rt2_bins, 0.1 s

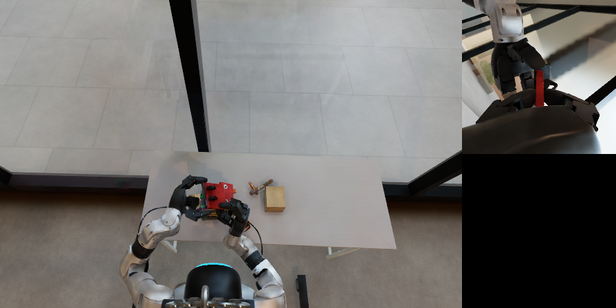R 280 -5 259, 38 81 46, 18 -55 82, 9, tips -19 82 125, -19 96 121, -51 43 53. L 310 34 283, 19 -98 9, 98 19 -7, 92, tips 23 22 126, 24 125 126, 47 33 51. Camera 31 -30 1110, 45 -1 -89, 0 -100 2

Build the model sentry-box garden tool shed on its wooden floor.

0 128 128 128 128 128 128 255 128 128 128 128 128 128 128 128 128 128 126 128 128 128 128 0 128 128 128 128 128 128 128 128 128
